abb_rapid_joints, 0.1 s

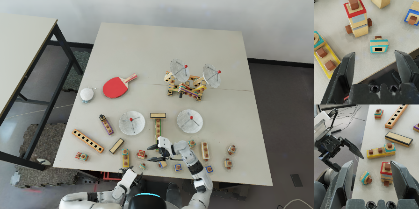R joints -48 -32 29 3 36 37 67, 264 28 155, -15 93 -34, 98 9 -20, 51. L joints -19 79 -81 -46 -49 -6 44, 196 90 54, 75 -40 -52, -48 -88 -2, 57. Camera 65 -12 1050, 47 2 -88, 6 -100 1
T_ROB_R: MoveAbsJ [-48.3,-32.4,28.8,3.5,35.8,37.0,67.2], vmax, fine, tool0;
T_ROB_R: g_MoveTo 51.1;
T_ROB_L: MoveAbsJ [-19.0,78.5,-81.1,-46.3,-49.2,-6.3,44.4], vmax, fine, tool0;
T_ROB_L: g_MoveTo 56.7;

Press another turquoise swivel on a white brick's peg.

T_ROB_R: g_MoveTo 51.9;
T_ROB_L: MoveAbsJ [-16.6,75.3,-78.7,-44.2,-48.9,-4.1,42.3], vmax, fine, tool0;
T_ROB_L: g_MoveTo 57.7;
